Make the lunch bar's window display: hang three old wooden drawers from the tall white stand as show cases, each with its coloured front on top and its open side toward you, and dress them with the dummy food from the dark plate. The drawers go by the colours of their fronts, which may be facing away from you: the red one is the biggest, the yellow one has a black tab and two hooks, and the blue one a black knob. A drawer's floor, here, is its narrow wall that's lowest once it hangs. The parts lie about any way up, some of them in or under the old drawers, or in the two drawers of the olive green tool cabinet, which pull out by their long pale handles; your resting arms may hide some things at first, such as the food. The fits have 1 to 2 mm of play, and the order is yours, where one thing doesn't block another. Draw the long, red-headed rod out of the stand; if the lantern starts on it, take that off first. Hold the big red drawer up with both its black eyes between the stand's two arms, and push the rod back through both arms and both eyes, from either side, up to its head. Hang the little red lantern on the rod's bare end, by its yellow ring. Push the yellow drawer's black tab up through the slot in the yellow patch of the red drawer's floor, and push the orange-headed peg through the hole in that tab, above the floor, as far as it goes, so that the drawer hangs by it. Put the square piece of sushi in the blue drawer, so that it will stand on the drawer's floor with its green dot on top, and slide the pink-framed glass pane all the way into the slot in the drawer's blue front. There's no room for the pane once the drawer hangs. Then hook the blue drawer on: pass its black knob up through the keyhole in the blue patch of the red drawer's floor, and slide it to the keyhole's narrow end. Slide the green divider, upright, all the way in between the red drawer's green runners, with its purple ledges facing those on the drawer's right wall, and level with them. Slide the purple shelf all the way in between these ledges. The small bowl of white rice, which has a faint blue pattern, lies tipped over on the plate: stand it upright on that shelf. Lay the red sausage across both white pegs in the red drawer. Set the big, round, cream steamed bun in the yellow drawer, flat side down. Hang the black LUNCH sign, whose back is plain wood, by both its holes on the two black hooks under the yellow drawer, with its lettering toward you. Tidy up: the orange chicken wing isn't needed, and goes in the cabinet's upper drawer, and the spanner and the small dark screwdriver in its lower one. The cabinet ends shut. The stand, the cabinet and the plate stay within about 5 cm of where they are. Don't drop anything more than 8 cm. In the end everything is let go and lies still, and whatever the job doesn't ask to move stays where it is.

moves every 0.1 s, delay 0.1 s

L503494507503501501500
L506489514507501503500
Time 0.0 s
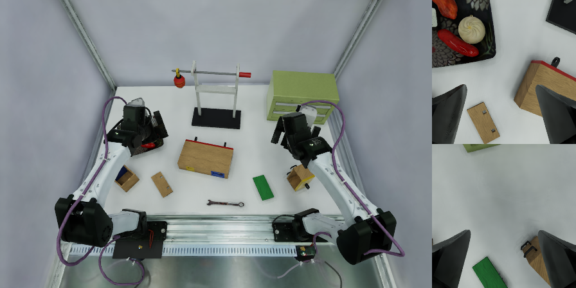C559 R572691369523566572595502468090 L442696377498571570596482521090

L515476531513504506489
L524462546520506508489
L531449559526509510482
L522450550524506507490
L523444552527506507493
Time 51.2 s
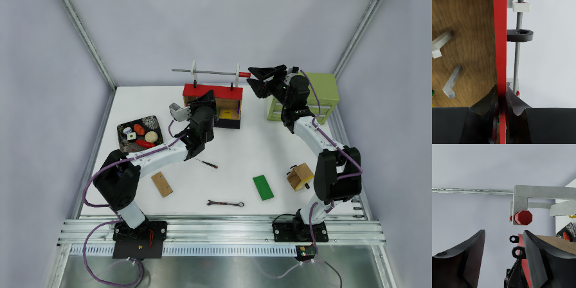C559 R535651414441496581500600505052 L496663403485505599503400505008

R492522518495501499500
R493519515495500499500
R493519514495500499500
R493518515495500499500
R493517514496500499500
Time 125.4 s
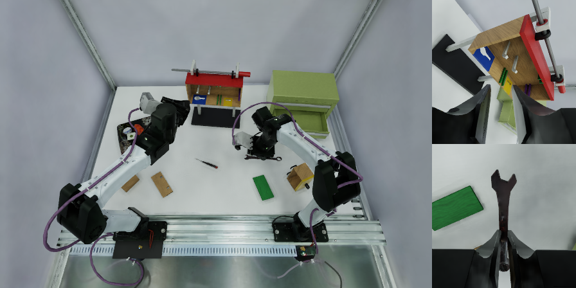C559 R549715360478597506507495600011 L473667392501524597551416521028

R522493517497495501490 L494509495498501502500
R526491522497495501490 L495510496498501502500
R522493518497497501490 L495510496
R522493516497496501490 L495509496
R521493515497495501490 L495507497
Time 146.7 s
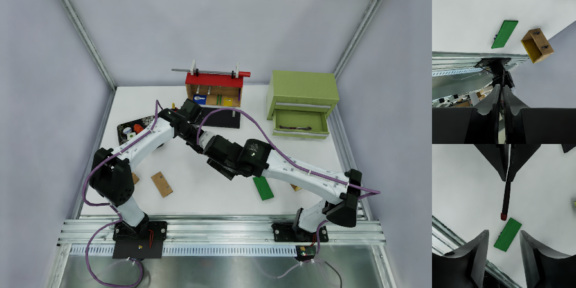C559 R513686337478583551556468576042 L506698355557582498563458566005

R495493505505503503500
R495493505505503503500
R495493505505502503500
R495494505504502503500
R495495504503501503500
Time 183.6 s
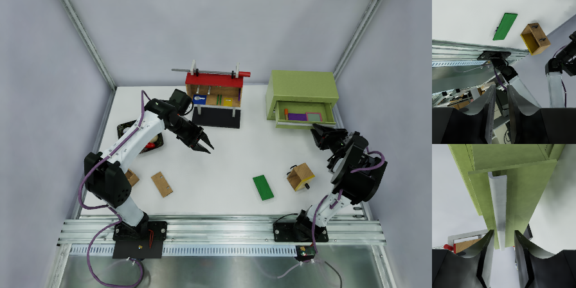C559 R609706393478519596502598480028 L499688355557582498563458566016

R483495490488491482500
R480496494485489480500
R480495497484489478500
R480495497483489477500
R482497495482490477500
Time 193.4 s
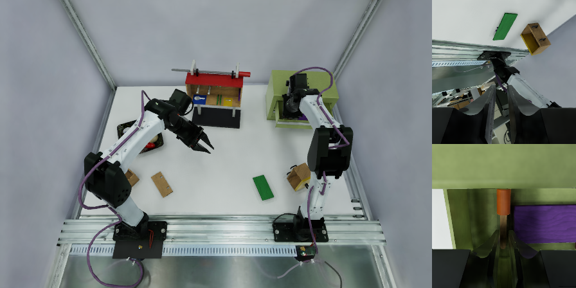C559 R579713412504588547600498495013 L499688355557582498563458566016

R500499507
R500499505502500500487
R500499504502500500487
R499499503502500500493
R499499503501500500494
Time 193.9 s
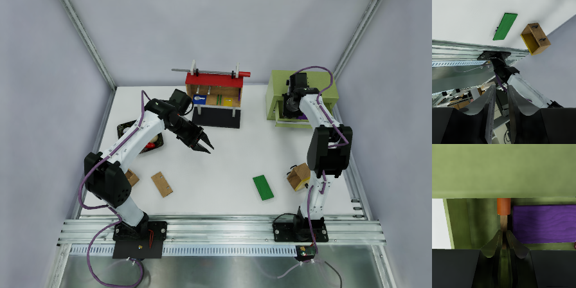C559 R579713413504588548600498495007 L499688355557582498563458566016

R499499503501500500494
R500499503501500500494
R501499502
R500499502
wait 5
R499497499
R498496498
R498492497
R499487496
R499482493
R499476491499499500494
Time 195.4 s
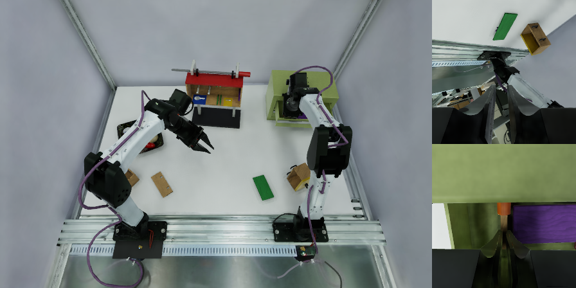C559 R579713414504588548600498495007 L499688355557582498563458566016

R499469491
R499462491
R499459492
R499456492
R499453493
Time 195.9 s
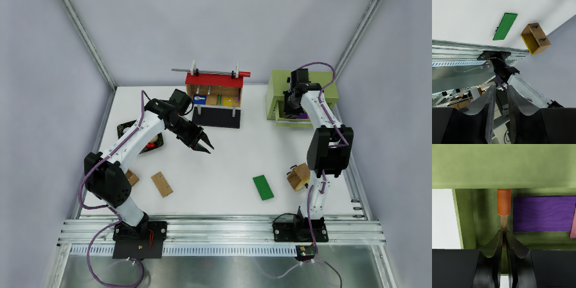C559 R579708412504589545600499495007 L499688355557582498563458566016

R500452494503500500494
R500461495
R500470495502500500494
R500481494
R500489493
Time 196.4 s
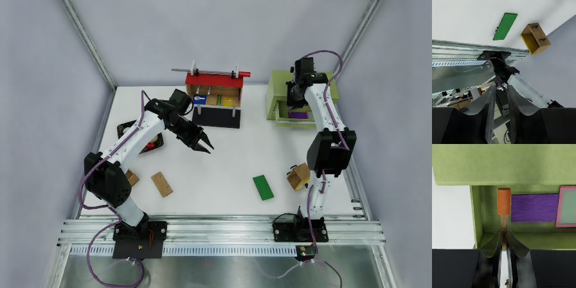C559 R579696413503588548600499495007 L499688355557582498563458566016

R500489495
R500488496
R500487497
R500486498
R500486498
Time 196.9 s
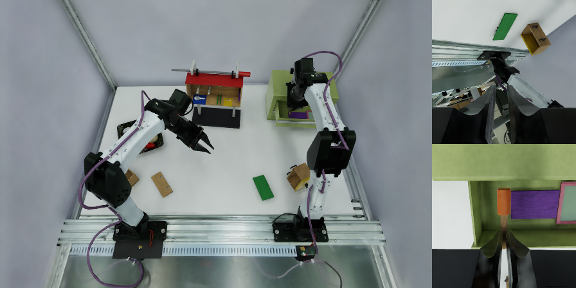C559 R579697412504589546600499495007 L499688355557582498563458566016

R500487499503500500494
R500489499
R500491498
R500491499
R500491499
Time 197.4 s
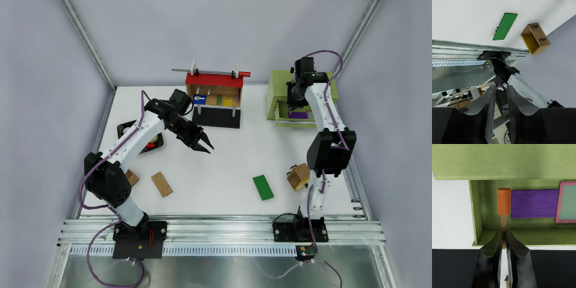C559 R579696411504588547600499495007 L499688355557582498563458566016

R500493499
R500497500
hold
R500502501
R500503501
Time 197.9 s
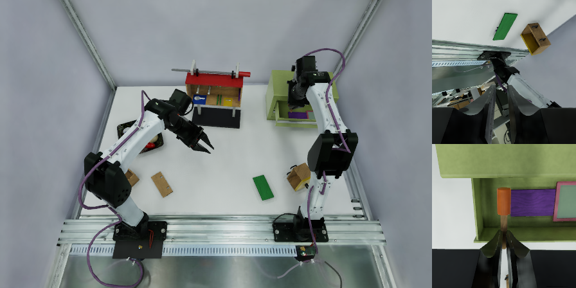C559 R579693411503587549600499495007 L499688355557582498563458566016

R500502501
R500502501
R500502501
R500503500
R500503500
R500503500
R496502501502496499494 L501500500504502499500
R493501501504493498494 L501500499507505499500
R485500496508486496494 L500501499515508498507
R477499490511479494494 L498501498521511498507
R470494485514474493494 L497499496527514497511
R466489486518471493494 L497495496531515497506
R467490488519471493494 L498494497533516496510
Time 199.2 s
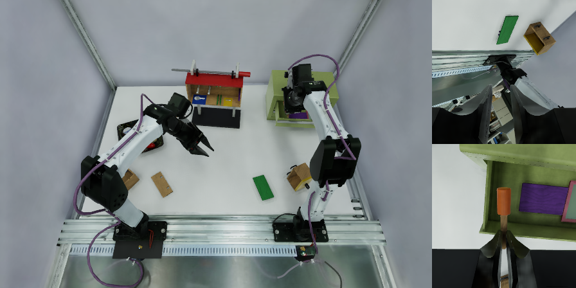C559 R573695405498584553599495510007 L498689354558581503567449554026

R468494488518471492494 L497496498533516497506
R468497489517471492494 L498497500533516497510
R468499489517471491494 L498498500533515497506
R467499487516471491494 L499497500533515497510
R467498486517471492494 L499496501534515497507
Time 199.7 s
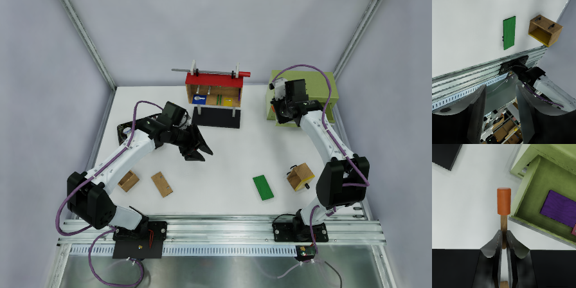C559 R562694396485575564591485539007 L496689350563576517572435524039

R467497486517471492494 L499494502534515497509
R467499485517471492494 L499495502535515497505
R467499485517471492494 L499495502534515497500
R466500484517471492494 L500494501535516496500
R466500484517471492494 L500493502534515496500
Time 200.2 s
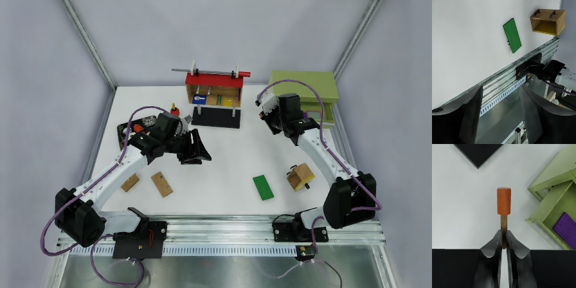C559 R552694387469566568573470562007 L495690346569567528571430490049

R466501483517471492494 L501493501534516496500
R466501482517471492494 L501492500533515496500
R466501481516471492494 L501492500532515495500
R466501481516471493494 L501493499526512496500
R465502481516471493494 L502493499520510496500
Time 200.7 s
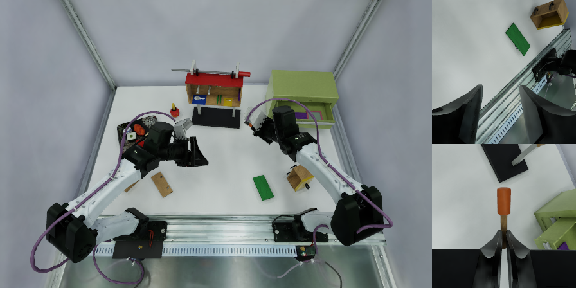C559 R542694378452558566548454575007 L493692344575556536566437459049

R466503480516471493494 L503491501514507497500
R465504478516471492494 L504492502510505497500
R466504477516471493494 L503492502508504497500
R466504477516471493494 L503493502507503497500
R467505477516471493494 L503494501506502497500
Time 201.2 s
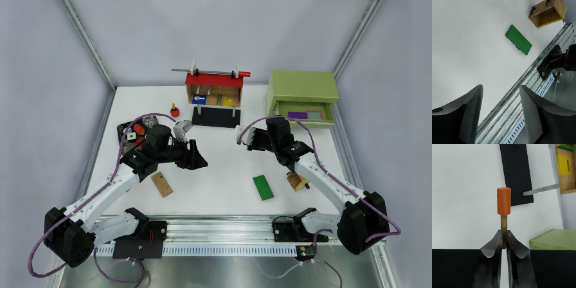C559 R531694370437553556519440578007 L493691344577552536563441449049

R466505476516471493494 L503494501506502497500
R466506475516471493494 L502494501505502498500
R467506474516471493494 L502494501504502498500
R469506475516472493494 L502497501
R472506477514474494494
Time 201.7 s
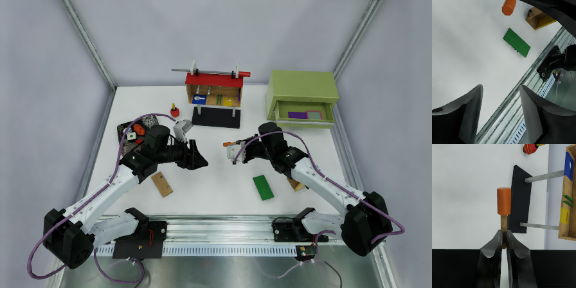C559 R521695362425550542490428568007 L493690344579548537561442445049

R476507480512478495494
R480509483510481496494
R483510485508484496494 L499502499
R485511487506486496494 L499502499
R486512488505487496494 L499502500
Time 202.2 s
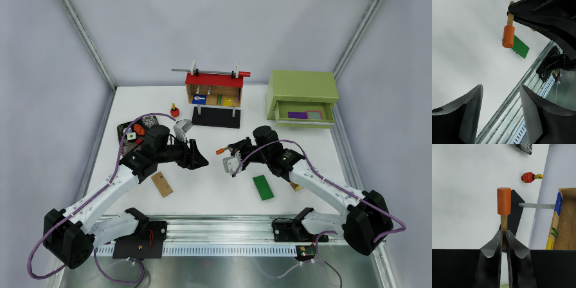C559 R514694356419549532474420554007 L494689344580547538560443444049

R487513489504488497494
R489513491502490497494
R489512490502491497494
R488512490501491497494
R489511491501492498494
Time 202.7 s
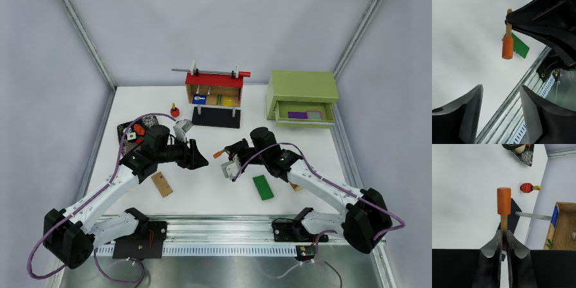C559 R512694354417549527467419548007 L494689344580547537560443444049

R492510493500494498494
R494509495500495498494
R495508495500495499494
R495508496500496499494
R495508496500496499494
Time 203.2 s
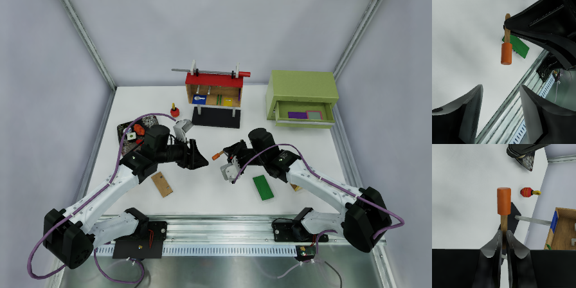C559 R511695353417550525465418546007 L494689344580547537560442444049

R496508496500497499494
R497506497
R498504498
R500503499
R500504500
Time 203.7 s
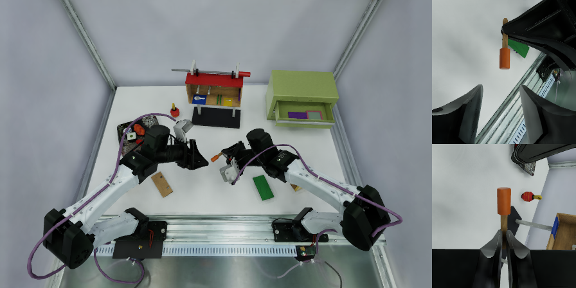C559 R509696352417550523463419545007 L494689344580547537560442444049

R501504500
R501502500
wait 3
L503500501
L506500502501500500500
L511503504502500499500
L516506507
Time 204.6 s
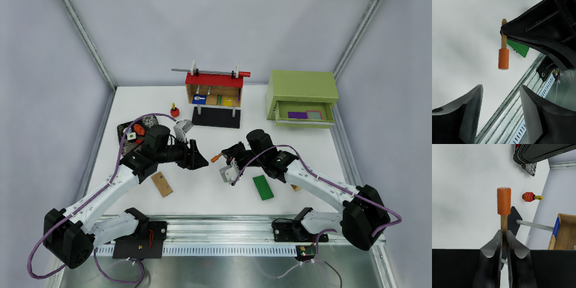C559 R509697352417550523463419545007 L494690344580548537560442444049

L519507511503500499500
L518506514504499499500
L514502514504497498500
L512500513504497498500
L511499512504496498500
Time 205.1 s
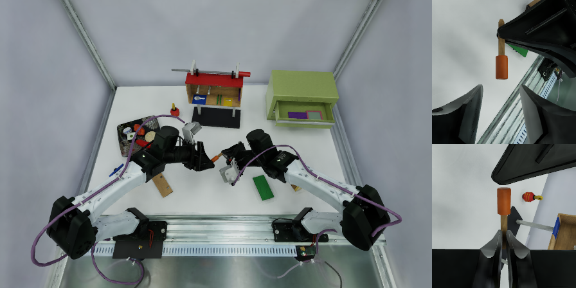C559 R509697352417550523463419545007 L499694344581548533558442442049

L510499512503496499500
L510500511503496499500
L509500511502496499500
L508499511502497499500
L507499510502497499500
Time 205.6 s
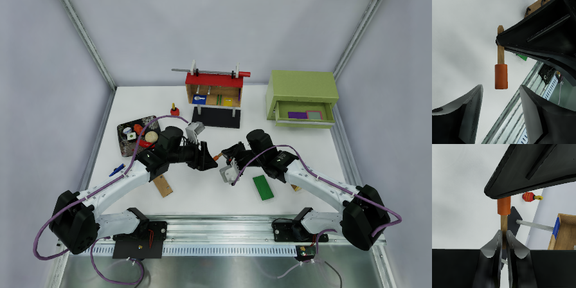C559 R509697352417550523463419545007 L502696346581548533558443442049

L507498509502497499500
L506496508503497498500
L505495508503497498500
L504495508503497499500
L503496508503497499500
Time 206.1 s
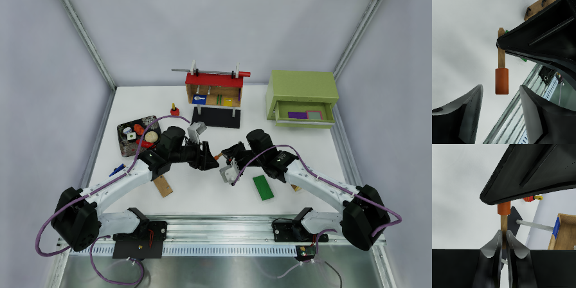C559 R509697352417550523463419545007 L503696346581548533558442442049

L503496507502497499464
L503496508502497499464
L503496507502497499474
L502497505502498499500
L502496505
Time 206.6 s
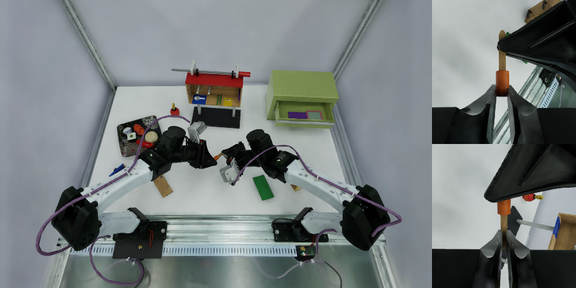C559 R510697352417551523463419545007 L504697347581548534558443443015

L501496504
L501496503502499499486
L501496503502499499486
L501496502501499499487
L501496502501500499487
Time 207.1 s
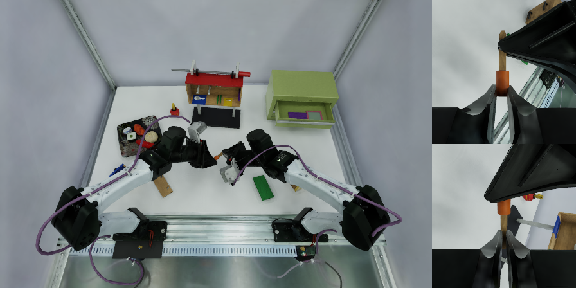C559 R510697352417551523463419545007 L504697347581548535559443443014

L501496502501500499487
L501496502
L501496502
L501496501
L501496501
L501496501
L501496501
L501497501
L501497501
L501497501
L501497501
L501497501
L501497502
L500497502
R499500499499499500514 L500497501
R499500499499499500512 L500497501
R499500499499499500510 L501497501
R501501502 L499502499
R501502502 L499503498
R501502502 L499503498
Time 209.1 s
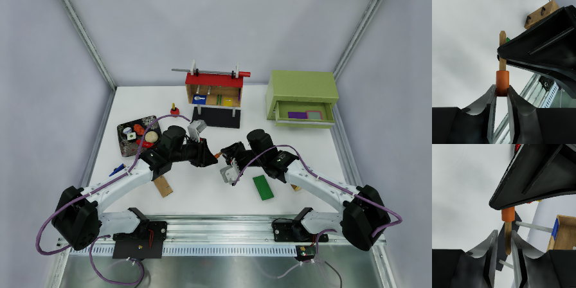C559 R509697352416550522463418544019 L504695348581546537559443442014

R504501502 L499503498
R506501502 L499503498
R510499500 L499503498
R515498497499501498500 L499502498
R520494495 L498503499
R523493495 L498503499
R523494497498501497500 L498505499
R519497499499501497500 L498505499
R518491501501502499500 L498505498
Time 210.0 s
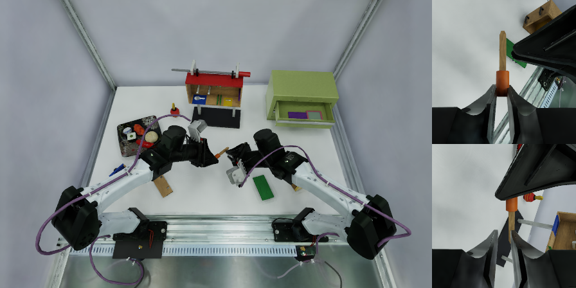C559 R515694349416551520462420546018 L505695348581546536558443442014

R519485503503502500500 L498504498
R515483504504502501500 L498504498
R510486505504502501500 L498504498
R504492505503501500500 L499504498
R504496506 L499503498
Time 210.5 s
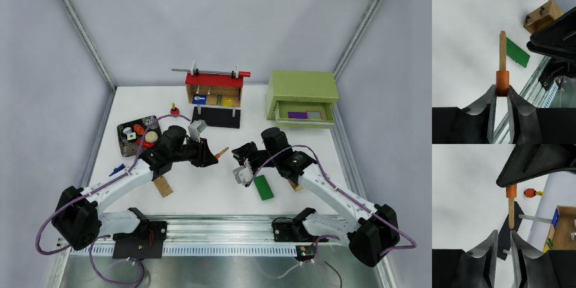C559 R519692348416551520462420547018 L505695348581546536558443442014

R503495506503501500500 L499503499
R503495507503502500500 L499502499
R502494507503502500500 L500502499
R502495506503502500500
R501497505
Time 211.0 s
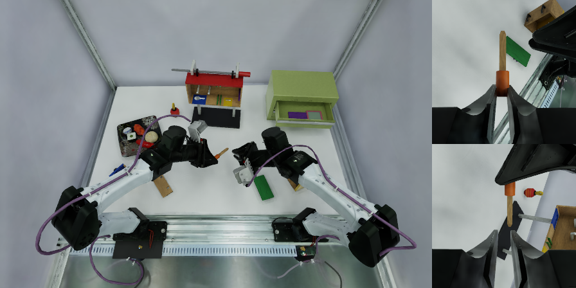C559 R520691348416551521462420546018 L505695348581547536559443442014

R502500503
R502500503
R501500502
hold
hold
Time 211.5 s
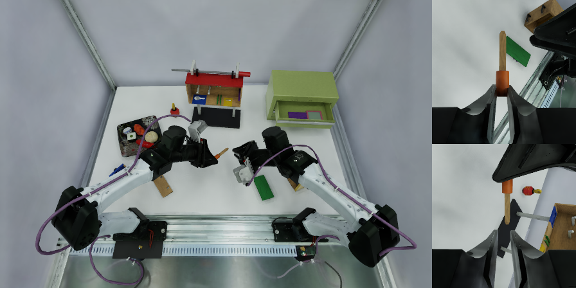C559 R520691349417551522462419545018 L505695348581547536559443442014

hold
hold
hold
hold
hold
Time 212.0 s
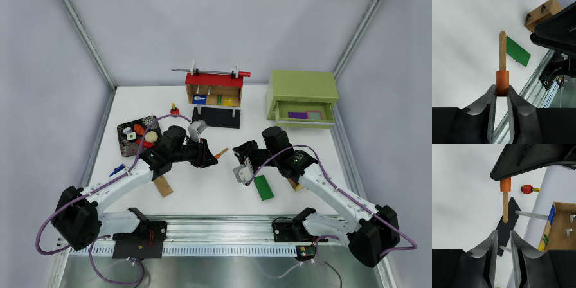C559 R520690349417551523463419545018 L505695348581547536559443442014

R500502500
R500502500
R505506499498501497500 L495502504501497503490
R509510497498503493500 L490503509502494505490
R520514496497507486511 L482502519505489510490
R529516494497510481511 L476499528507485514490
R535515493498512477518 L471493536510482517490
R537512491498513475510 L469484542513480518490
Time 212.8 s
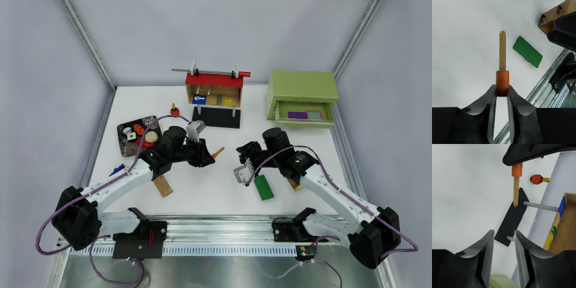C559 R525693349424559528458423549030 L501698351573553543567450446014

R539512491498513473517 L468481544514479519490
R541513492498514473510 L466484543514478520490
R543514492498515472517 L465486542513478520490
R544514491498515472510 L464486542513478520490
R545512491498516473517 L464484541513478520490
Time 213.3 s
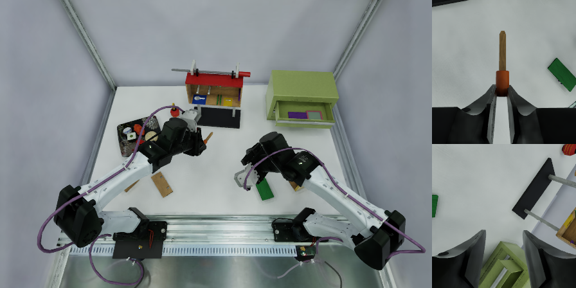C559 R536696347448577538445436554053 L492695364551558564586473457014

R546511492498517473510 L463481542514478520490
R546511492498518473517 L463479541514478520490
R545511492498518472510 L463478541514478520490
R545511492498517472517 L464478539513479519490
R545509492498517473510 L465478537513479518490
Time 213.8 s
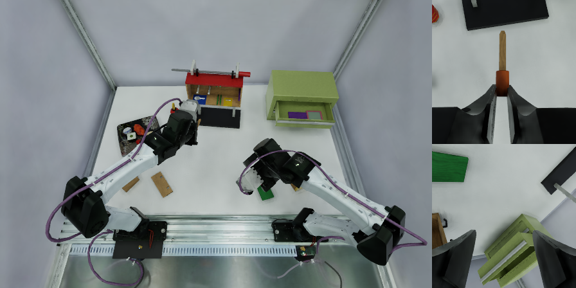C559 R548699345478587543439453564077 L483692377523557579597498474014

R546507491499517473512 L471480529511483514490
R545506491499517473506 L477481523509487510490
R544505490500517472500 L484481516507491505490
R545505490500517472500 L489480513507493502490
R546505490500516471500 L492480510506495501490
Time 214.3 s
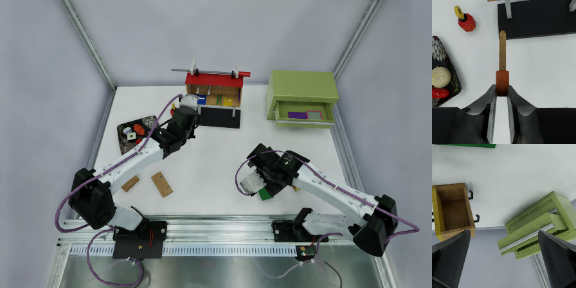C559 R560703343510589544440471574090 L476692385504554584598514487014

R548505489499516471500 L494482509506495500490
R548507488499515470500 L495482508505496500490
R546507487498514471500 L495482508505496500490
R540504489498512474500 L496484507505497499490
R535501490499510478500 L496491505503497500490
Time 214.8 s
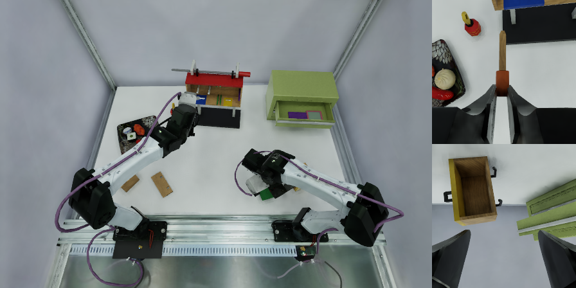C559 R570706341539583540447485583090 L475689386502551586598515490014

R531499491499508480500 L498497502
R530499490498507481500
R528499491497506482500
R527499491497506482500
R526499491497505483500 L501502499
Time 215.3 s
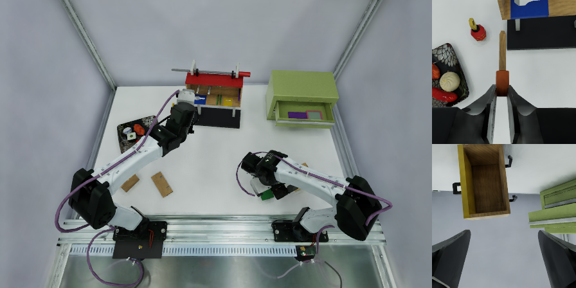C559 R575708340552577537453490587090 L474687387499549587599515493014

R525499490496505483500 L501502499
R522497491496503485500 L501502499
R519496492496502487500 L501502499
R517495492496501488500 L501502499
R516494492496501489500 L501502499
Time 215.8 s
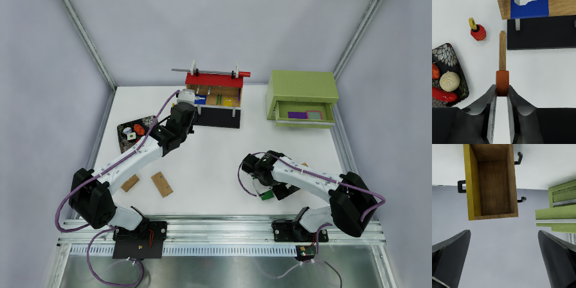C559 R578709340557574534455493589090 L474687387499549587599515493014

R516494492496501489500 L501501499
R516494492496501489500 L501501499
R514495493496501490500 L501501499
R510496495497500492500
R506497497498500495500
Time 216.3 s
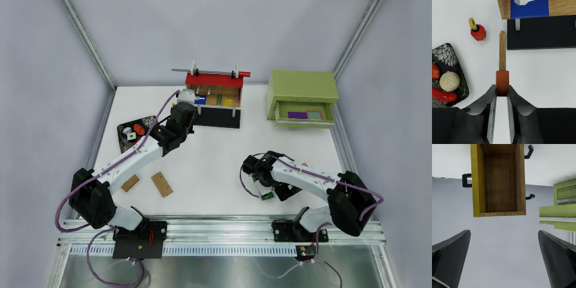C559 R581709339563571532456498590090 L474687387499549587599515492014

R503498498
hold
hold
hold
hold
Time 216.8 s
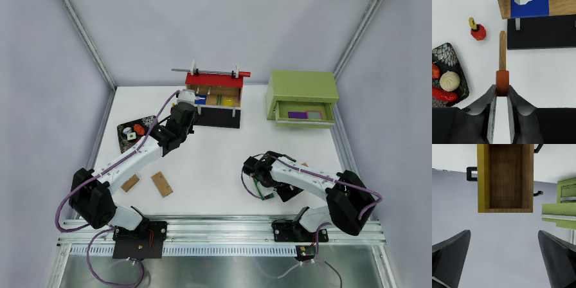C559 R582708338565569531456501590090 L474687387499549587599515492014

R501505504501499501500
R503510508501498502500
R509517512
R512521516502498502500
R511520517502498503500
R509517516503497503500
R505512515503496503500
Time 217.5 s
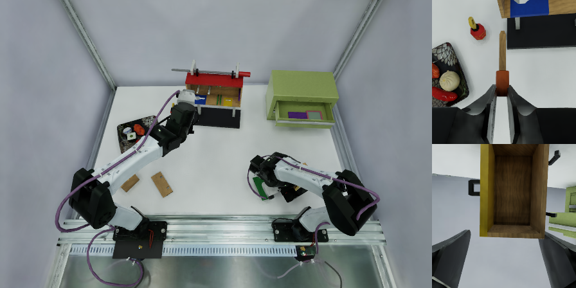C559 R589714339568568527459504591090 L474687387499550587599515492014

R503509513504496503500
R501506512503496503500
R500505511503497502500
R499503509503497502500
R499502508503497502500
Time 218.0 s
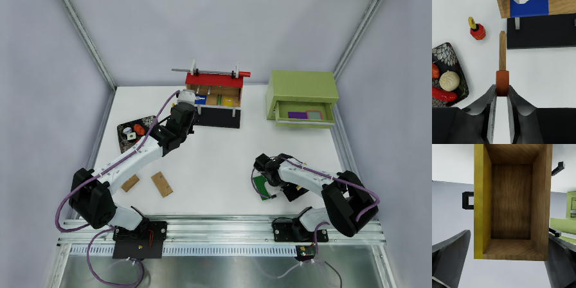C559 R592718341567569528459503591090 L474687387499550587599515492014

R498501507502497502500
R498500507502498502500
R497500506502498502500
R497500505502498502500
R497500505502498502460
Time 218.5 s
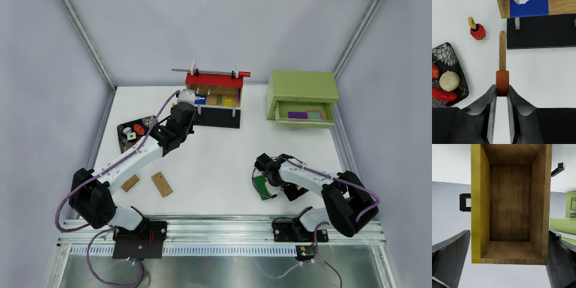C559 R592718341567569529459502591090 L474687387499550587599515492014

R497500505502498502460
R497500504502498502460
R497500503501498502460
R498500503501499502460
R498500502501500501460
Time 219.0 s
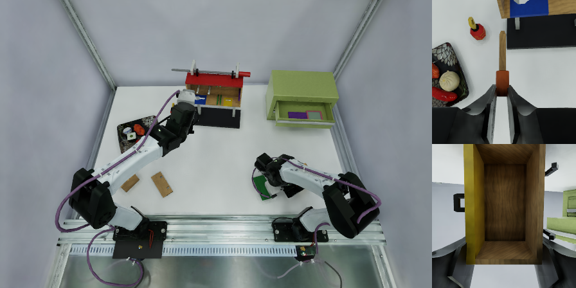C559 R592718342566569531457501590066 L474687387499550587599515492014

R500497499499500500490
R501493497
R501484497
R501476497
R500473499
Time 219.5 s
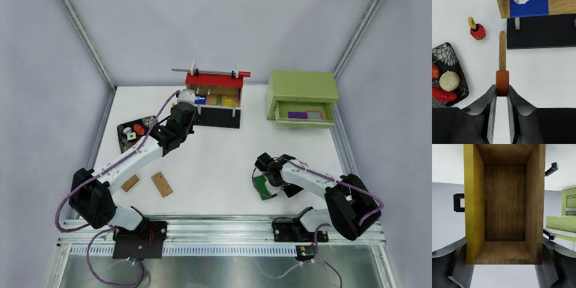C559 R592717342565569532456500590066 L474687387499550587599515492014

R499473500
R500478499
R501481498
R500481499
R499481500499501500490
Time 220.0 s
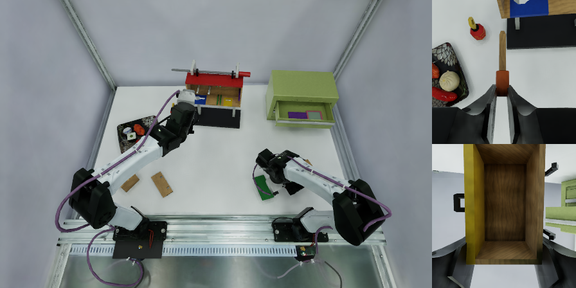C559 R592710343565569532456500590066 L474687387499550587599515492014

R499484500
R500488499
R500492499
R500493499
R500493500
